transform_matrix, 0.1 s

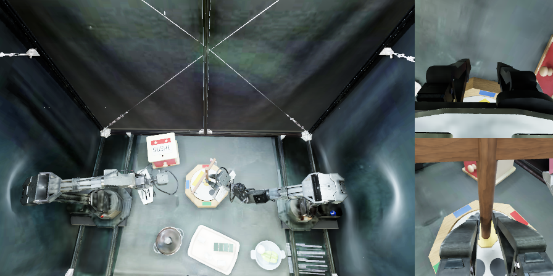R 112 -17 167, 49 78 -39, 85 -53 0, 15. L 53 243 158, 6 -18 -98, 95 31 0, 35. Camera -206 -10 1247, 44 0 -90, 2 -100 1
right matrix: 0.205 0.846 0.493 0.112 0.327 -0.534 0.780 -0.017 0.923 0.001 -0.386 0.167; gripper: 0.015
left matrix: -0.304 0.951 0.057 0.053 0.933 0.310 -0.182 0.243 -0.191 -0.003 -0.982 0.158; gripper: 0.035

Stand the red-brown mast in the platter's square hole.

right matrix: 0.193 0.845 0.499 0.114 0.326 -0.535 0.779 -0.016 0.925 0.012 -0.379 0.167; gripper: 0.000
left matrix: -0.303 0.951 0.055 0.053 0.939 0.308 -0.152 0.246 -0.161 0.006 -0.987 0.149; gripper: 0.034
